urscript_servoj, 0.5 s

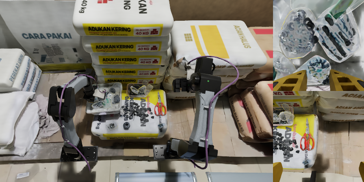R joints -13 76 97 -83 -5 -12, 273 -316 381, 47 -1 -88, 0 -100 2, 93. L joints -7 116 78 -54 0 91, 354 227 88, -4 0 -100, -99 15 4, 23. Camera -113 -43 1036, 48 -3 -88, -2 -100 2
servoj([-0.2187, 1.3280, 1.6927, -1.4487, -0.0849, -0.2010]) # right
rq_move(0) # right
servoj([-0.1283, 2.0260, 1.3620, -0.9488, 0.0008, 1.5938]) # left
rq_move(191) # left

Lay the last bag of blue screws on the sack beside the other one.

servoj([-0.3837, 1.8504, 1.4761, -1.2155, 0.0140, 1.2742]) # left
rq_move(201) # left
